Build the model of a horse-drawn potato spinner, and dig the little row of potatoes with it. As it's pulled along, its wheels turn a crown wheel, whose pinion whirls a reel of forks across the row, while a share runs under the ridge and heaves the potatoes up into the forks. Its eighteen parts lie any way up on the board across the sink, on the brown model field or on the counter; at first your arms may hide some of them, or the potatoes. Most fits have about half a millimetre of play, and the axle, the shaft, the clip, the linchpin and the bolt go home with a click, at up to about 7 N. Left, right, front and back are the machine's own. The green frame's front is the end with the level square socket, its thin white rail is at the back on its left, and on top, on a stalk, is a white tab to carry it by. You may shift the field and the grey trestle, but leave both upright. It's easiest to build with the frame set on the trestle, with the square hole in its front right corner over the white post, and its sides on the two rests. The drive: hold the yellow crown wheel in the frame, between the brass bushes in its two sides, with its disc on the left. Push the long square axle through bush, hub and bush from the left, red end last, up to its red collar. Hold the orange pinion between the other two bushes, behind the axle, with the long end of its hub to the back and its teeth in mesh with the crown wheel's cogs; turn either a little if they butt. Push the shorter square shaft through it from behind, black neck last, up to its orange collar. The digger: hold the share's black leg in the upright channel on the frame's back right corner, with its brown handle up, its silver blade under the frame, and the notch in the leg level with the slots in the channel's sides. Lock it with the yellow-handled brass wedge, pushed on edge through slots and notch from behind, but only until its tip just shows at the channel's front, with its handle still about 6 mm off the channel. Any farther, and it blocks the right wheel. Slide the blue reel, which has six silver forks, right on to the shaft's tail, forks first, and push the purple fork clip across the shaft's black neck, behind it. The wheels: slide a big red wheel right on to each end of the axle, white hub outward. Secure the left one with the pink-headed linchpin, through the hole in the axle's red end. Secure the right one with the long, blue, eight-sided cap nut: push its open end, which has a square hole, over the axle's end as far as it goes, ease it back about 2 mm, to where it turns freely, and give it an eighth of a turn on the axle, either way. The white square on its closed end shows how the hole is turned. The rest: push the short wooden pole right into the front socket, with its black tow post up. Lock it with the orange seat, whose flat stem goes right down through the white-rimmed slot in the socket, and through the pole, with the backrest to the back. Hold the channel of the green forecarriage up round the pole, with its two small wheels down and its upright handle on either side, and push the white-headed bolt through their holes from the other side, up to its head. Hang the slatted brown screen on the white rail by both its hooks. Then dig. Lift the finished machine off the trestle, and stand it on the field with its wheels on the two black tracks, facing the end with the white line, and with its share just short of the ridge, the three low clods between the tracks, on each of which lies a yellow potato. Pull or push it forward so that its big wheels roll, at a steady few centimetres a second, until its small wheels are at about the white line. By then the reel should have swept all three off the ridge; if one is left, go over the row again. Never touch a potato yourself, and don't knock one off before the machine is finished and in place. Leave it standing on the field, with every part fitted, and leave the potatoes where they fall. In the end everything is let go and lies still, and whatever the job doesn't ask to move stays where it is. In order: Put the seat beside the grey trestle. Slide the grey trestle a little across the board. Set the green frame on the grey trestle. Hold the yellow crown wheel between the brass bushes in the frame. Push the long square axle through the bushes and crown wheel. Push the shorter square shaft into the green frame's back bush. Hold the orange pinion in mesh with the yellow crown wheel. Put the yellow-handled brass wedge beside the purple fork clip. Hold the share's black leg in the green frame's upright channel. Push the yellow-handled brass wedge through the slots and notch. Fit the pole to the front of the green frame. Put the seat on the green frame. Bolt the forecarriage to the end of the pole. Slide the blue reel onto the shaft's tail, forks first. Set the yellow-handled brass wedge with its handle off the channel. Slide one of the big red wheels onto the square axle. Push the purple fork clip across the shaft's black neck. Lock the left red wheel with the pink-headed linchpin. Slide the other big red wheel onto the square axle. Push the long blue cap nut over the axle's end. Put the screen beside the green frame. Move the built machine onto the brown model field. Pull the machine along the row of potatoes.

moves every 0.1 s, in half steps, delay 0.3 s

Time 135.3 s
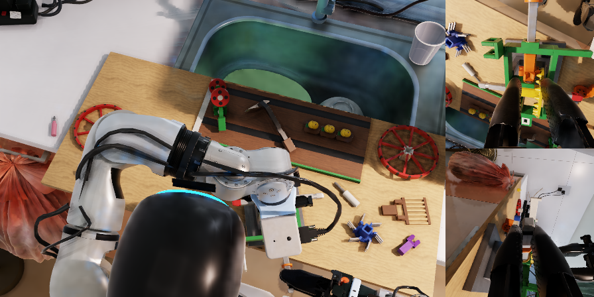C562 R524694296409517537481402499009e567661245 L524684316518598504402519489020e470632322

R499496516
R499496520
R500496524504504501492
R502494526504506501492
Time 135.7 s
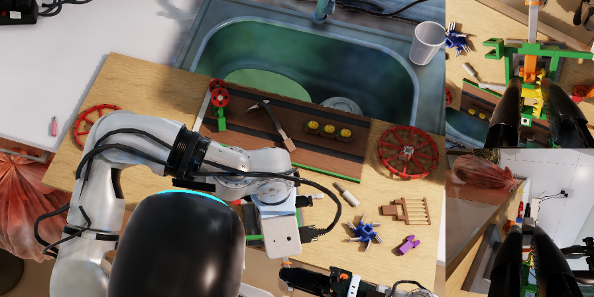C562 R524693296408520534479402500009e568661246 L524684316518598504402518489020e470632322

R502494526504506501492
R503494528504506501492
R503496528504506501492
R502496526504506501492
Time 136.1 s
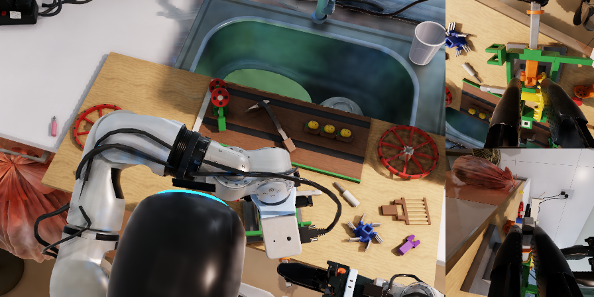C562 R523693298408520534479402500009e568661248 L524684316518598504402518489020e470632322

R504496522504506501492
R503496518504506501492
R505496515504504501492
R505496515506504499492
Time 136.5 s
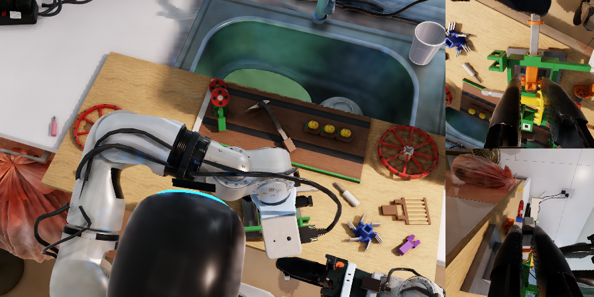C562 R522693300408520534479402501009e569662250 L524684316518598504402518489020e470632322

R504496513506504499492
R504496513506506499492
R504496513506506499492
R504496513504506501492
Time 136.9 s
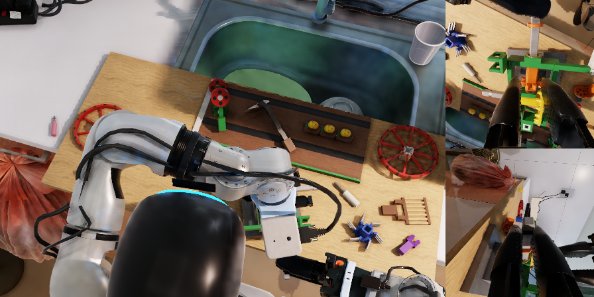C562 R522693301408520533479402501009e569663250 L524684316518598504402518489020e470632322

R504496513504504501492
R504496513504504501492
R504496510504504501492
R504496510
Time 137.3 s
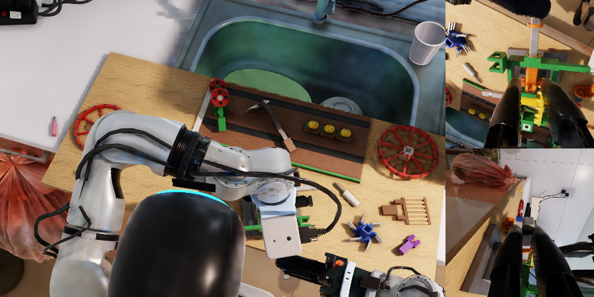C562 R523693301408520534479402501009e569662250 L524684316518598504402518489020e470632322

R503496508
R503496508
R503496506
R503496506
R501496506
R501496504502500500492
R501496504
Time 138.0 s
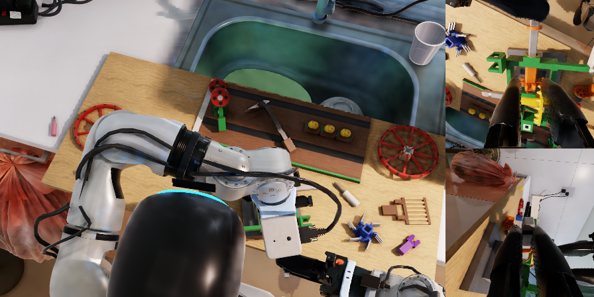C562 R523693302408520535479402500009e569663250 L524684316518598504402518489020e470632322

R501496504
R501496508
R500494510
R500494512
R500494512
R500494510
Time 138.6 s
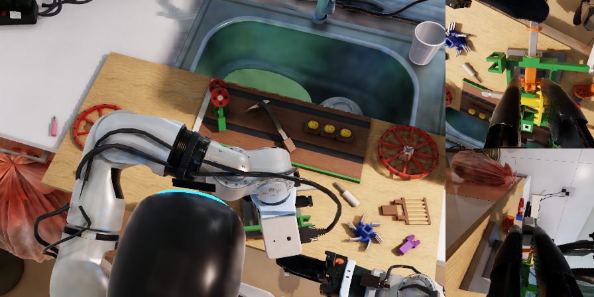C562 R523693302408520535479402500009e569663251 L524684316518598504402518489020e470632322

R501494506
R501496504
R500496502
R500496502
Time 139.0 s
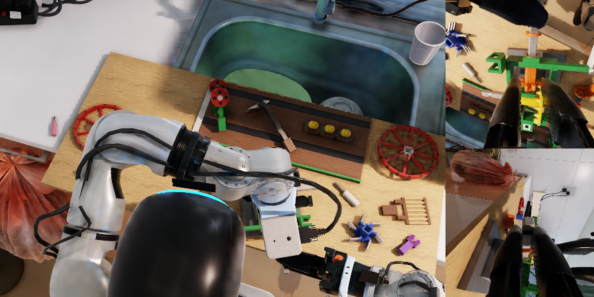C562 R523693303408520535478402500009e569663251 L524684316518598504402518489020e470632322

R500496502
R500496502
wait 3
R501498508
R500496514
R498498514
R498502512
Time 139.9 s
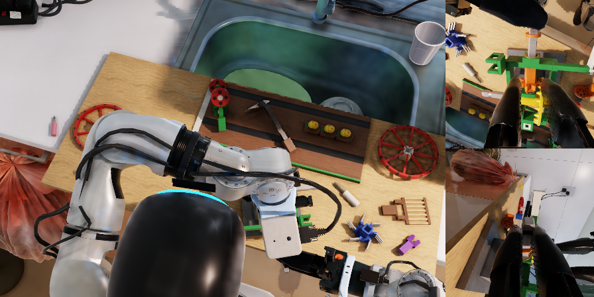C562 R523693304408520535478402500009e569663252 L524684316518598504402518489020e470632322

R497502507
hold
hold
R498502498
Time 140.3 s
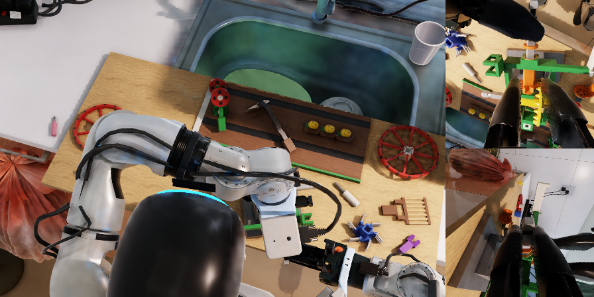C562 R523692307409520535478402498009e570664254 L524684316518598504402518489020e470632322

R498502498
R497502496
R499502496
R499502496
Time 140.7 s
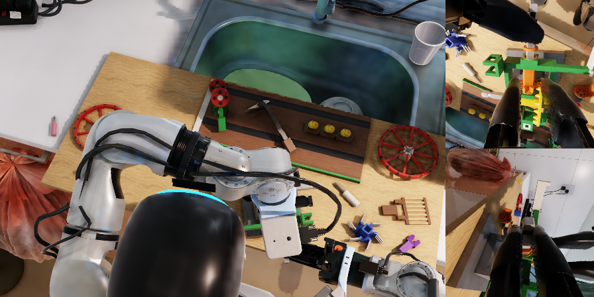C562 R523692307409520536478402499009e570664254 L524684316518598504402518489020e470632322

R499502496
R499502496
R499502496
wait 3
R500502500
hold
R499500504
R499500508
R500500510502500500492
R500498514
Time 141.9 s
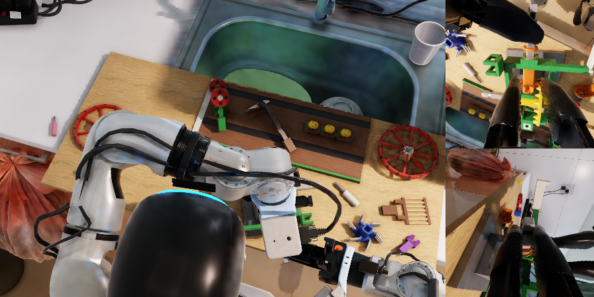C562 R523693307409520536479402499009e570664254 L524684316518598504402518489020e470632322

R501496516
R501496516
R500496512
R500496510
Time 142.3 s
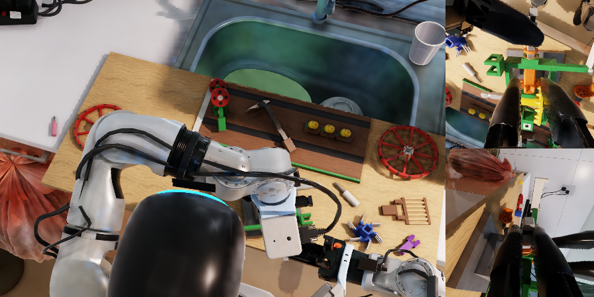C562 R522693308408520535478402499009e570665255 L524684316518598504402518489020e470632322

R501496508
R501496508
R501496508
R501496508
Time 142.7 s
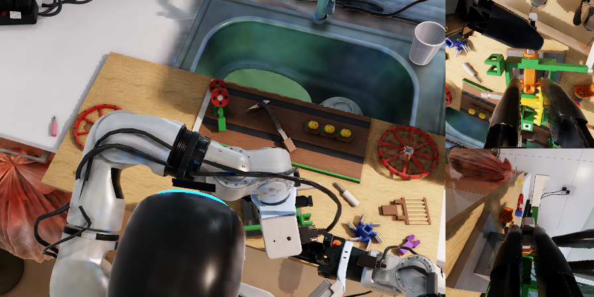C562 R522693309408520534478402499009e570665256 L524684316518598504402518489020e470632322

R501496506
R501496506
R501496504
R501496504
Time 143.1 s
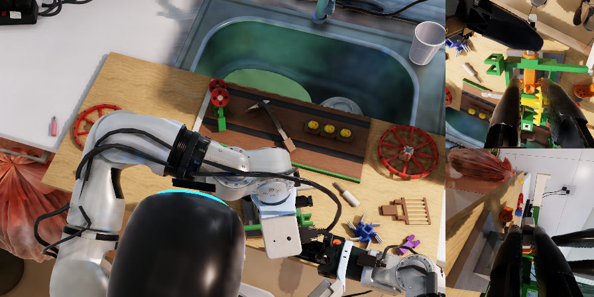C562 R522693309408520535478402499009e570665257 L524684316518598504402518489020e470632322

R501498504
L482498503496496499500
R500500502502498500492 L464494504491492497500
R500498502502498500516 L426486508483482495500
R500500502502500500516 L398482509475478494500
R515498491500498498511 L376480510470474493500
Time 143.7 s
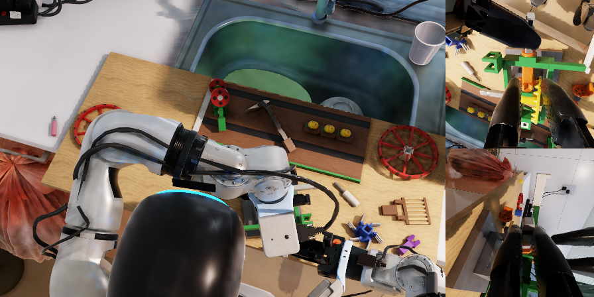C562 R522693309408520534478402499009e570665257 L522684317519598504403519487020e467632322

R529500477496496499500 L373480505468476493500
R542500473493496497500 L373488505473478494530
R544498474495496497500 L373496503475480498530
R529502479495496497500 L373510505480482503517
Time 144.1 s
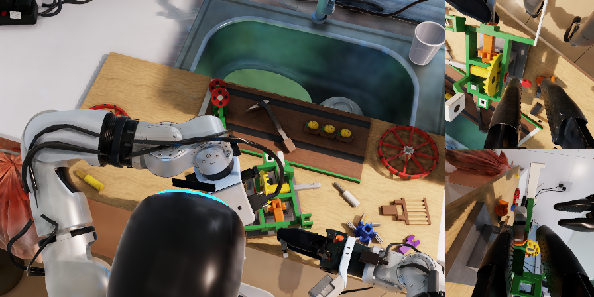C562 R524691311409518537479402496023e570665257 L503680322524597494408521466020e446633321

R514508486495498497500 L374520509485484507500
R504508489493498497500 L372530513487484508500
R502508489493498497500 L369534515489482510500
R500510490493498497500 L372536521492480513500
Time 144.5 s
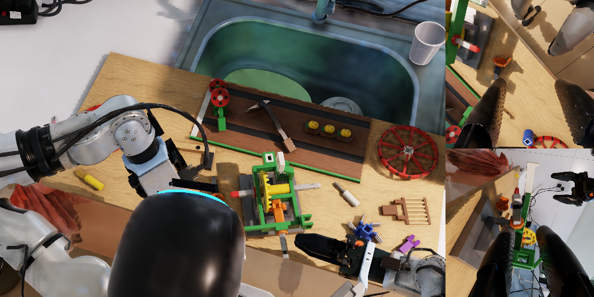C562 R530690309409517537480402496023e571662256 L479679324527595486416516448049e425637309

R501508492493498497500 L377540526494478515500
R501508494495498497500 L396556545502468522500
R501506494 L413568563509460529500
R502504498 L436578577516456536500
